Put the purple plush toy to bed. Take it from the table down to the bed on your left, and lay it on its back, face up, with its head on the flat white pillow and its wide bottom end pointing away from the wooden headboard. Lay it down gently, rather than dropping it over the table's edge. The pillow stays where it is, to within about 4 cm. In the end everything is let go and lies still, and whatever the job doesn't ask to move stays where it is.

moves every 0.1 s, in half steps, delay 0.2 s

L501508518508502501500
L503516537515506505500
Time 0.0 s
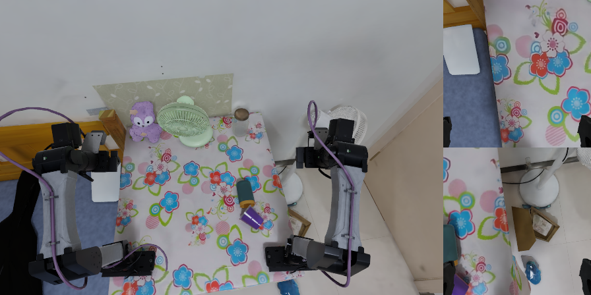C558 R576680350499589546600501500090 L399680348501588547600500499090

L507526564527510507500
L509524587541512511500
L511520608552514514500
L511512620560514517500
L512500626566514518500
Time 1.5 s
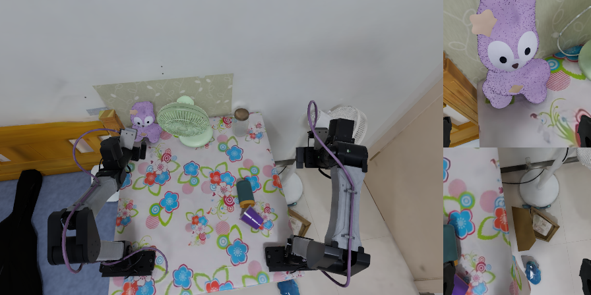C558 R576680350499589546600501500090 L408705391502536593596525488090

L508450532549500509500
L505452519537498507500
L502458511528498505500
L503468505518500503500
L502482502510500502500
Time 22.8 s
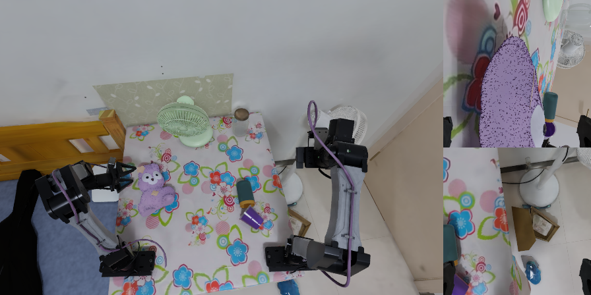C558 R576680350499589546600501500090 L403737363579549536544413523088

L523490520465526593500
L507482530473514601500
L499470536485504607506
L499462536494498609506
L496454532502492602500
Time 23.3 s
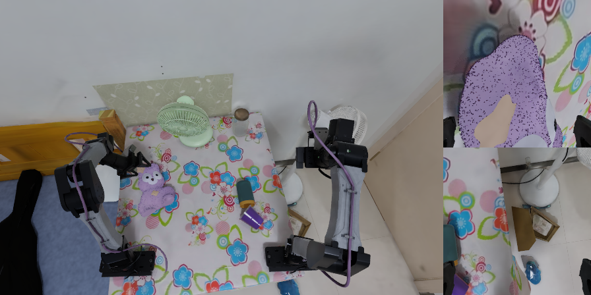C558 R576680350499589546600501500090 L414737370548587507585451520085

L492448531511488597500
L486448524514486582500
L481448517516486570500
L475452512516488548500
L474458511514490533500
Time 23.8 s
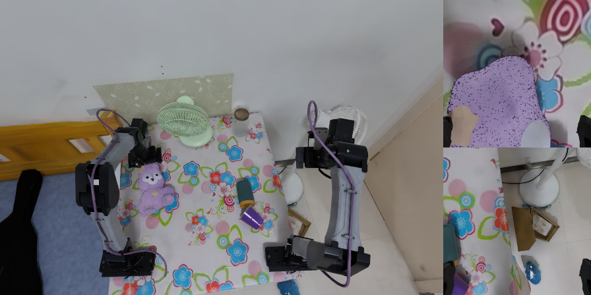C558 R576680350499589546600501500090 L420734374504600506598495519088

L474460511513494521500
L480460511512496514500
L486462510510498512500
L488462510510498510500
L492464511511498508500
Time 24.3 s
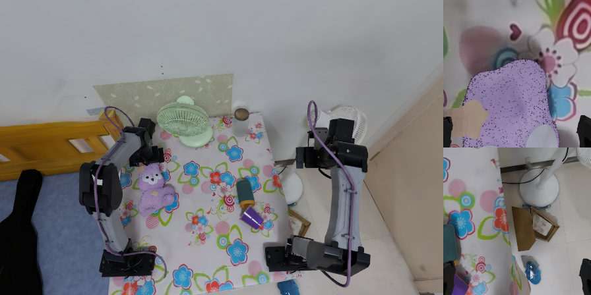C558 R576680350499589546600501500090 L418733374490599508597509522088

L495474507507500505500
L497486504
hold
L502504498
L502506498
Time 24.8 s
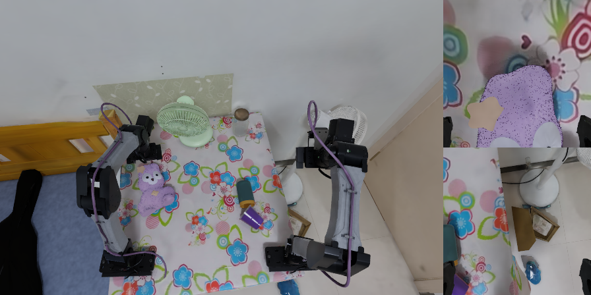C558 R576680350499589546600501500090 L416728376486598512597511524088

L504506501
L504506501
L504506501
L504506501
L502506500
L502504500
L502504500
L502504500
L504518509493502507500
L505532517487504516500
L500554520482504523500
L492570513479504527500
L480568500482502523500
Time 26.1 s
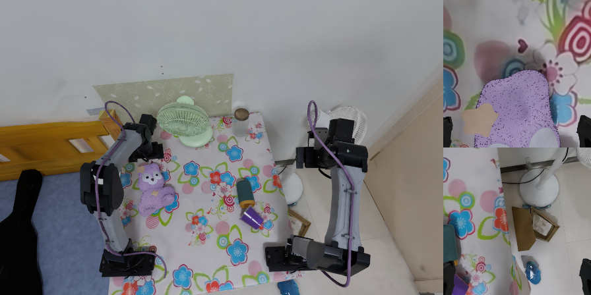C558 R576680350499589546600501500090 L418730379483598510597515521088

L474560497489500518500
L476552496494500511500
L478552496497500508500
L480554488497500506500
L481552482495500505500
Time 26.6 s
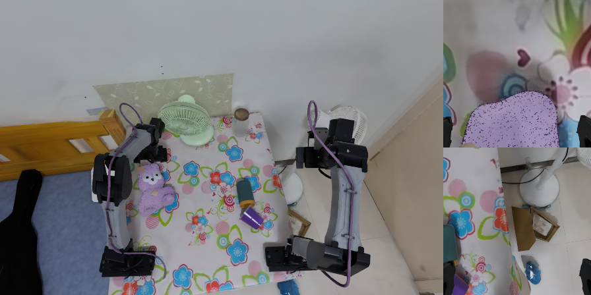C558 R576680350499589546600501500090 L417742380474596504595525518088

L486542477497500506500
L488532477
L490524476
L492516476
L494508479
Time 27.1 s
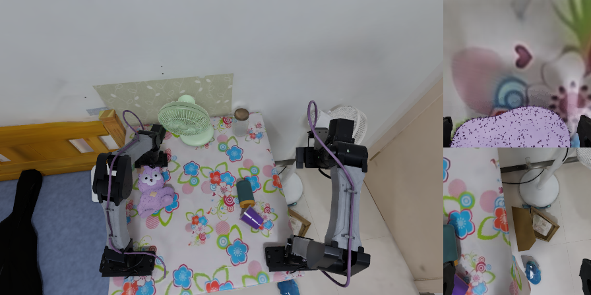C558 R576680350499589546600501500090 L416749377473596502595527517088

L493500480
L495496483
L495496485
L495496485
L495496485
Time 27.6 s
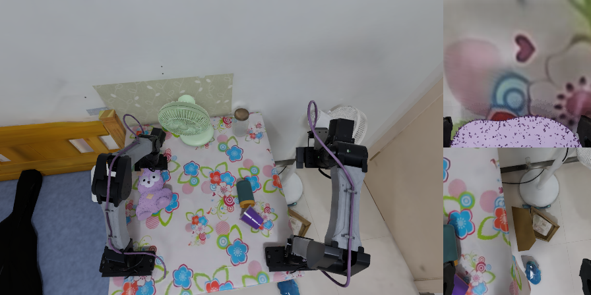C558 R576680350499589546600501500090 L416751375473596503595527517088

L495496485
L495496485
L494496487
L496496491
L497496495
L499496496
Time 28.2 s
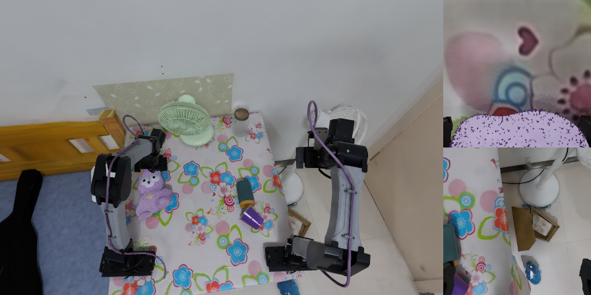C558 R576680350499589546600501500090 L415751374472596502595527517088

L498496498
hold
L498498500498500500460
L500498500500500500460
L500498502500500500460
